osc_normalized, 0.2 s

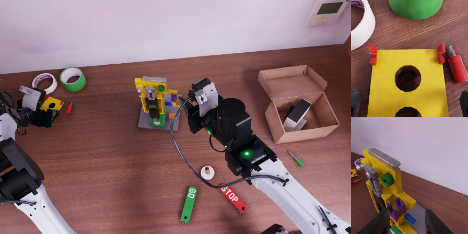R 380 -54 304, 83 50 -24, 52 -86 0, 34. L 548 456 40, 63 -32 -70, -45 -90 1, 90. Camera -1 1 919, 47 -3 -88, -9 -100 -2

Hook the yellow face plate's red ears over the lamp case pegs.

[0.000, 0.000, 0.000, 0.000, 0.000, 0.000, 0.27, 0.024, -0.012, -0.026, 0.000, 0.004, -0.001, -0.93]
